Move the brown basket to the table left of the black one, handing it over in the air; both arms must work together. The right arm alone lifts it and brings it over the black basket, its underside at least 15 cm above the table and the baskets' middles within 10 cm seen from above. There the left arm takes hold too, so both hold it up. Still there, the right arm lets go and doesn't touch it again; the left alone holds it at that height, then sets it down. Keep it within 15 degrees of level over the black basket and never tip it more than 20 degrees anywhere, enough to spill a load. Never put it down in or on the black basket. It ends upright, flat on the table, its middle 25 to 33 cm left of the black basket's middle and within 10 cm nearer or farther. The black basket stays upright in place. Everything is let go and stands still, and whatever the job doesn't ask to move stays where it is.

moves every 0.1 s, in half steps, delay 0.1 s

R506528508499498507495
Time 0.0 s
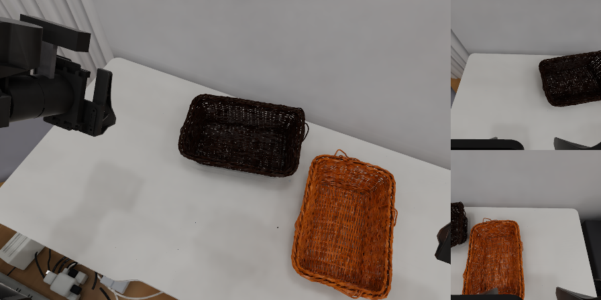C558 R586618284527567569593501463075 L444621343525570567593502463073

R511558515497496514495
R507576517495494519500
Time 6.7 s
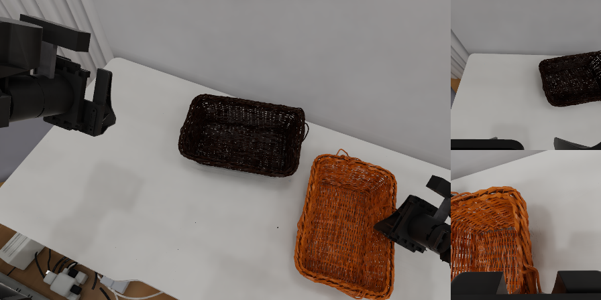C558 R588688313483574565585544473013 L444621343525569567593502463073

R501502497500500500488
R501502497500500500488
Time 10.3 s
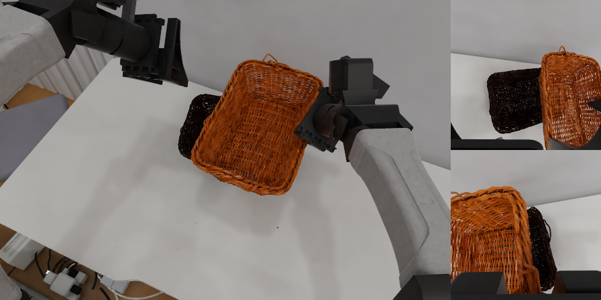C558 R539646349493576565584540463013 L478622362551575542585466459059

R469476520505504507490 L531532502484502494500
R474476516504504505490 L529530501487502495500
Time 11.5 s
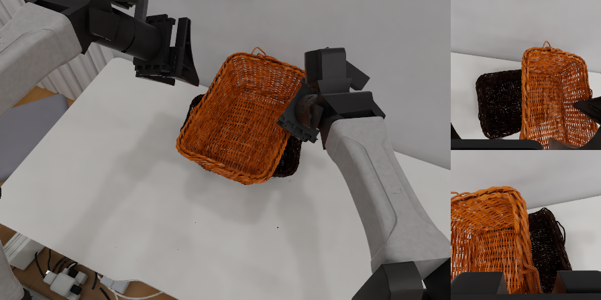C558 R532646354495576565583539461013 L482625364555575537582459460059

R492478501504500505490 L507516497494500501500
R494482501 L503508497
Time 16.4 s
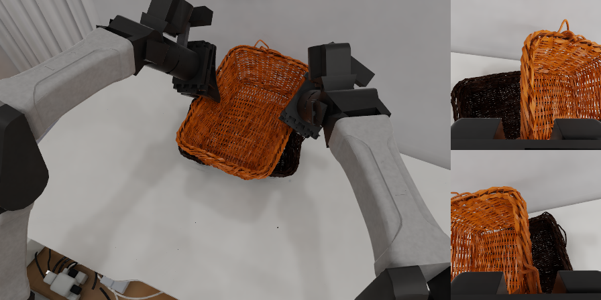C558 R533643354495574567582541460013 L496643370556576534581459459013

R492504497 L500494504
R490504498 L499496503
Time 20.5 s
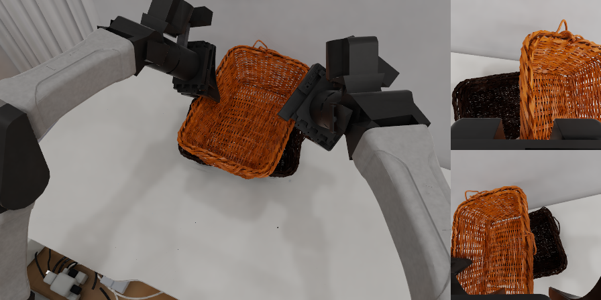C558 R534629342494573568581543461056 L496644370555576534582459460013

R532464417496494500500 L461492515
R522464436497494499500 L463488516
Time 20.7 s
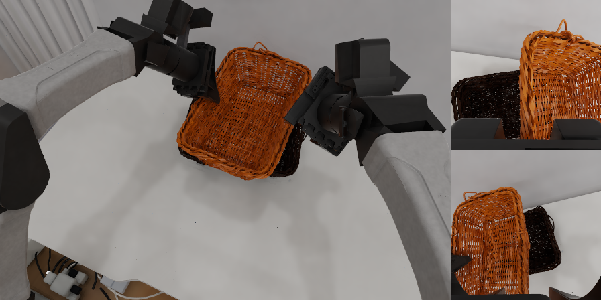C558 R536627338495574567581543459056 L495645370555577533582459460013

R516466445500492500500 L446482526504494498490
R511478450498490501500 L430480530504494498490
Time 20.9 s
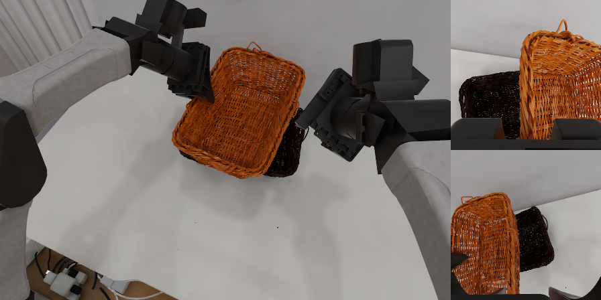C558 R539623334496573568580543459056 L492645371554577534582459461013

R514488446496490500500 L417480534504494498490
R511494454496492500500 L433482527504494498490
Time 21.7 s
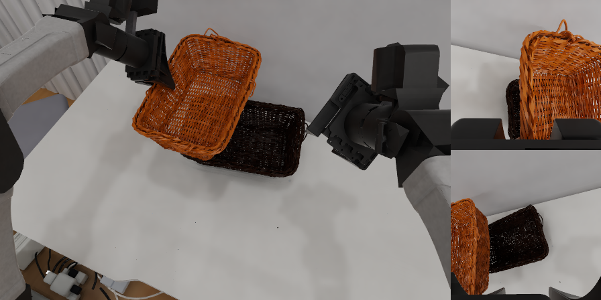C558 R542621329494574567581543460056 L470645380552577537585458467013

R497496488 L425486533
R499500492 L443484529
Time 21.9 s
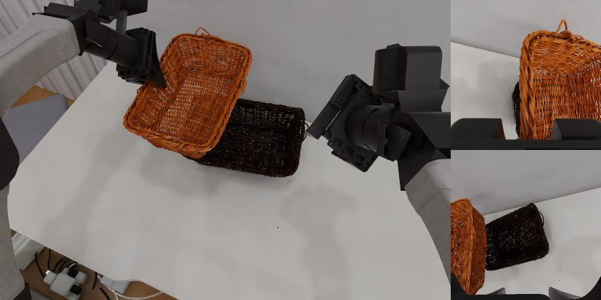C558 R541621328493574567581543461056 L465645381552577537585458469013

R500504496 L439484540508496499490
R502504499 L436490543506496499490
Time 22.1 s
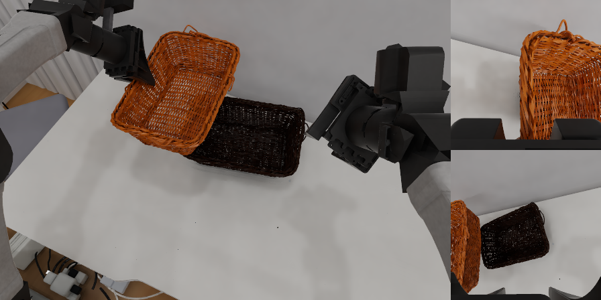C558 R541620327492574567582543462056 L458644383551577538586458470013

R502504499 L426498545504496498490
L442506542
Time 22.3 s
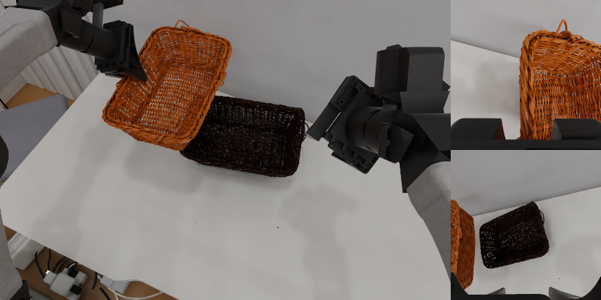C558 R541620327492574567582543462056 L454642385551577539586458470013

L436524543500496500490
L432536540498496501490
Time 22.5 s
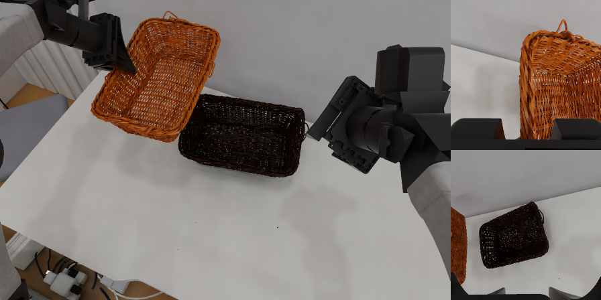C558 R541620327492574567582543462056 L448641388550576542586458471013

L425538543497496499490
L442530536
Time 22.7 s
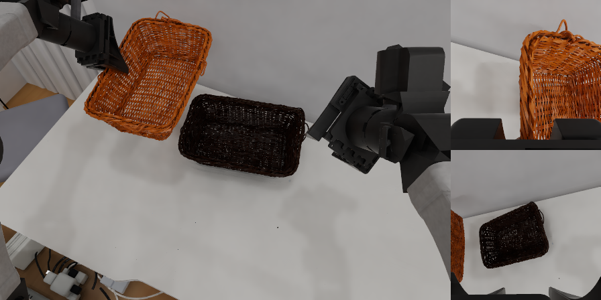C558 R541620327492574567582543462056 L443642390550576542587458473013

L440536537500496500490
L438544538
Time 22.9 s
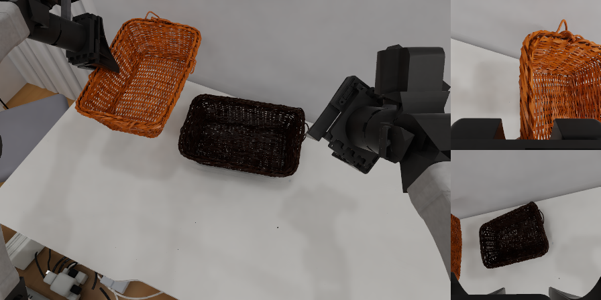C558 R541620327492574567582543462056 L437644392549576542587458475013

L432556540499496498490
L448552531
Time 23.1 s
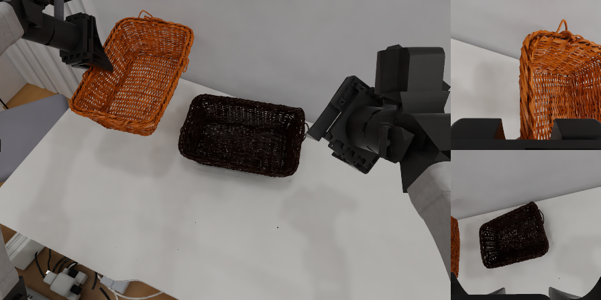C558 R541620327492574567582543462056 L433645394549576543587458475013

L453566527
L462576527
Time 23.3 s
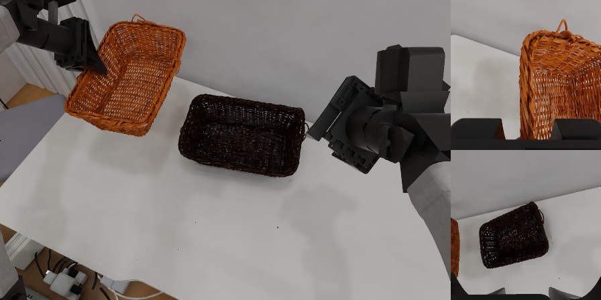C558 R541620327492574567582543462056 L428649395548576543588458477013

L465592526500500500490
L476590510493500499490
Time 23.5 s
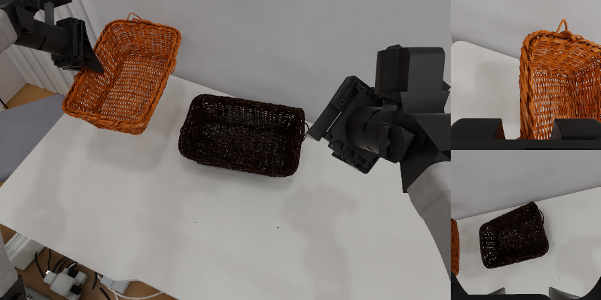C558 R541620327492574567582543462056 L426651398548574547588459475013

L478608501488498498490
L482618499488498498490
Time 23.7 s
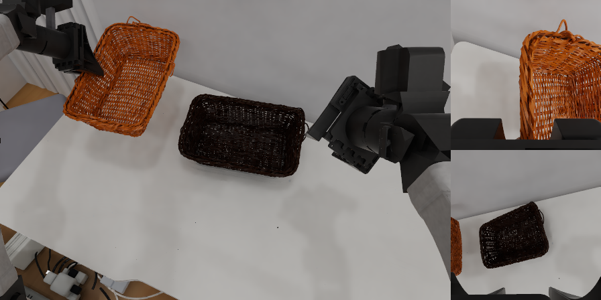C558 R541620327492574567582543462056 L425656399548574547588459475013

L484628498488498498490
L486610493488498498490
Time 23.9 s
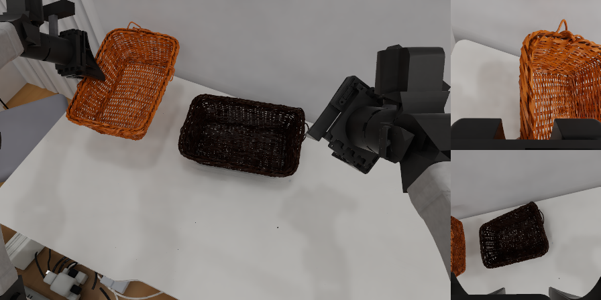C558 R541620327492574567582543462056 L424661400548574547588460474013

L489606490488498498490
L490596491490498498490
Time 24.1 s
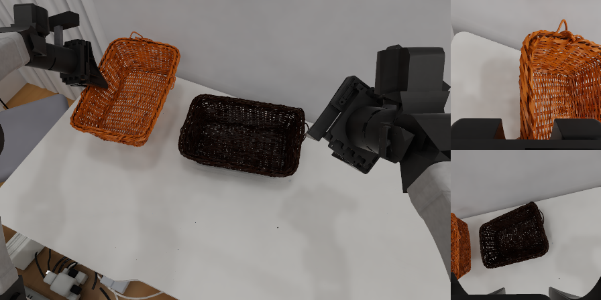C558 R541620327492574567582543462056 L424668400548575546588459475013

L491594493490498498490
L489594490488500498490
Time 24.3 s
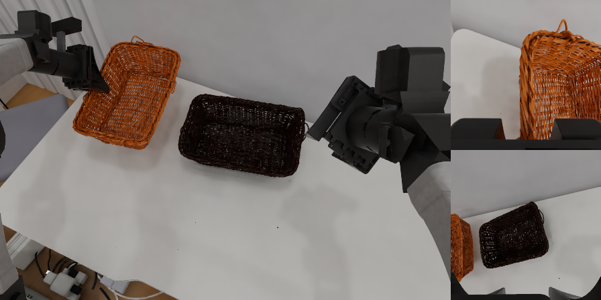C558 R541620327492574567582543462056 L424671400548574547588459475013

L491588489488498498490
L489578490490498498490
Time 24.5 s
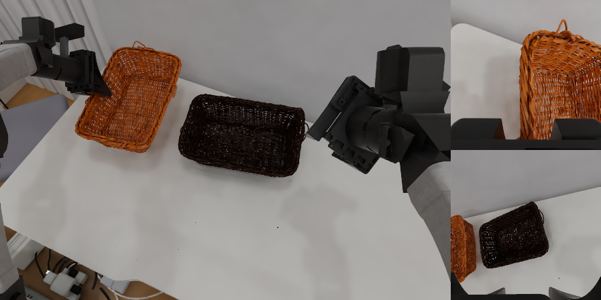C558 R541620327492574567582543462056 L423676400548575546588459475013

L490566491493498499490
L492562491493498499490
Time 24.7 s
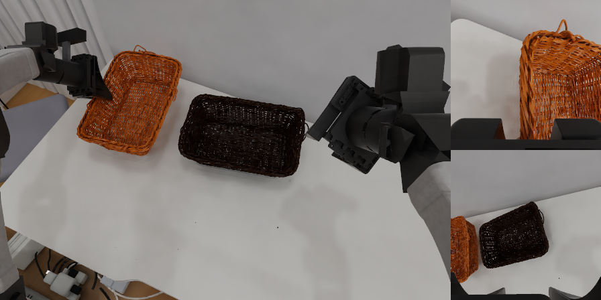C558 R541620327492574567582543462056 L423678400548575546588459475013

L491562489490498498490
L491566489488498498490
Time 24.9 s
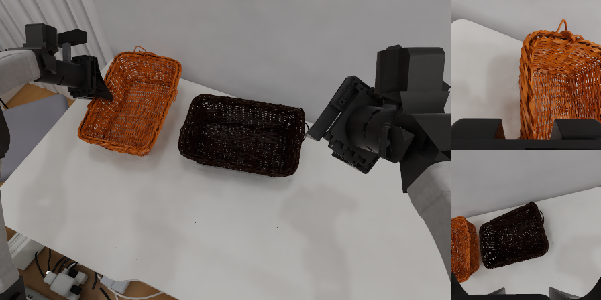C558 R541620327492574567582543462056 L423679400548574547588459475013

L491568489490498498490
L492564491491498500490
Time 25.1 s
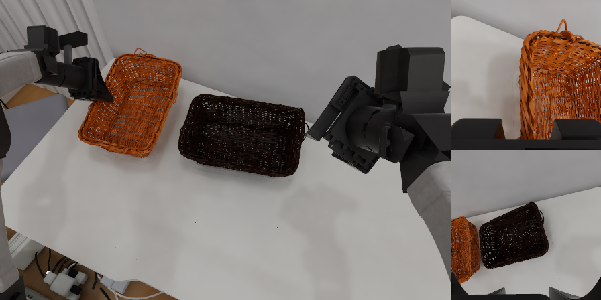C558 R541620327492574567582543462056 L423681400548575546588459475013

L492556491493498499490
L491550489491498500490
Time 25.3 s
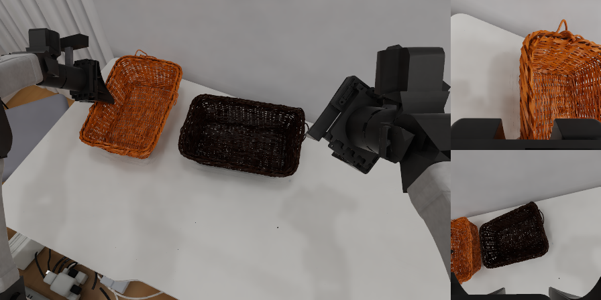C558 R541620327492574567582543462056 L423682400548575546588459475013

L491550489490498498490
L490548487490498498490
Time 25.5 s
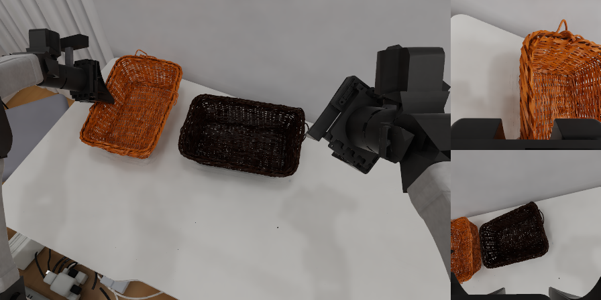C558 R541620327492574567582543462056 L423682400548575546588459475013

L491548489490498498490
L491546489490498498490
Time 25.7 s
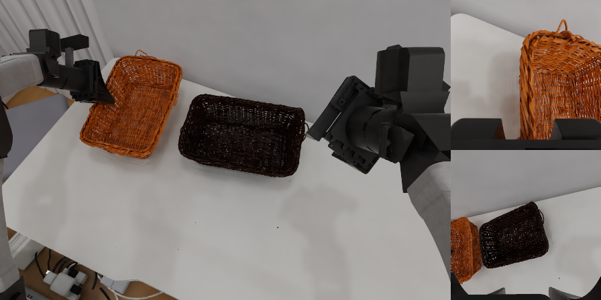C558 R541620327492574567582543462056 L423683400548575546588459475013

L493540490493498499490
L496522495
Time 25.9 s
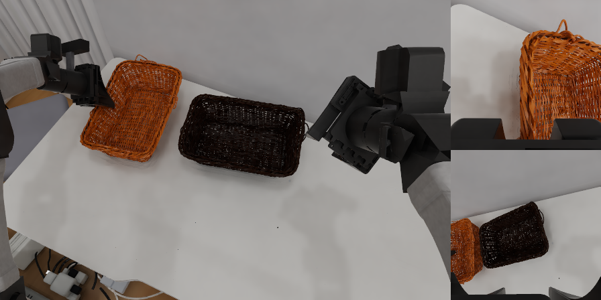C558 R541620327492574567582543462056 L423687399548576544588458476013

L497506499
L499506498
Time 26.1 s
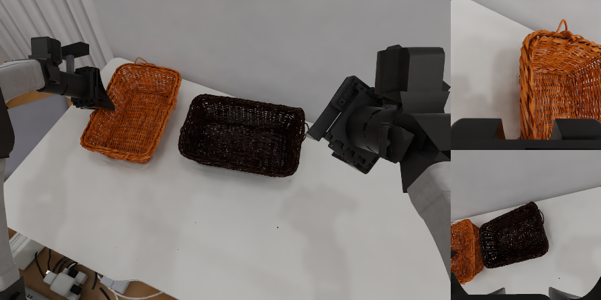C558 R541620327492574567582543462056 L422688399549576544587457477013

L499506498
L499506498
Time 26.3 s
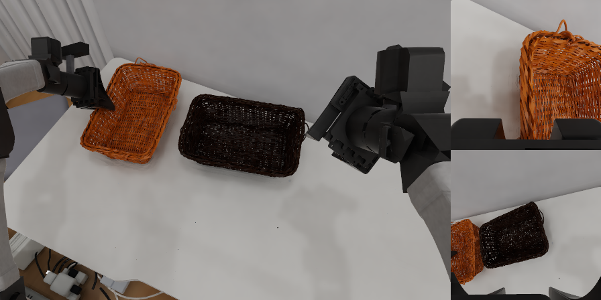C558 R541620327492574567582543462056 L422688399549575544587457477013

L499504498
L499504498
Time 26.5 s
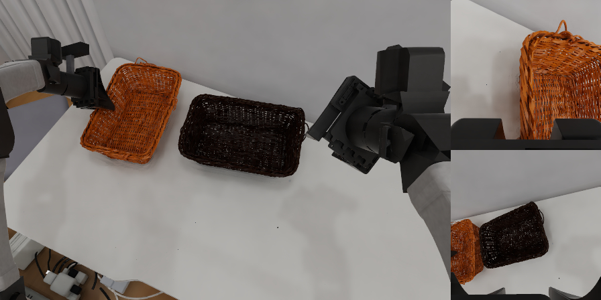C558 R541620327492574567582543462056 L422688399549575544587457477013

L499504498
L499504498
L497504499
L497504499
L497504499499500503540
L497504499499500503540
L497504499499500503538
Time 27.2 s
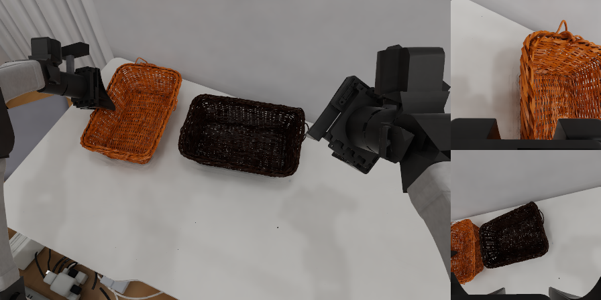C558 R541620327492574567582543462056 L422688399549575544587457477029

L498502501499500503517
hold
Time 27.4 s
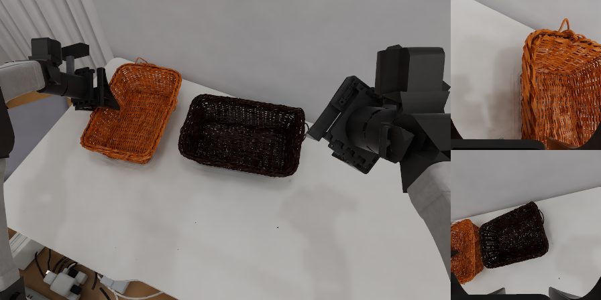C558 R541620327492574567582543462056 L422688399548576544588457477058

hold
hold
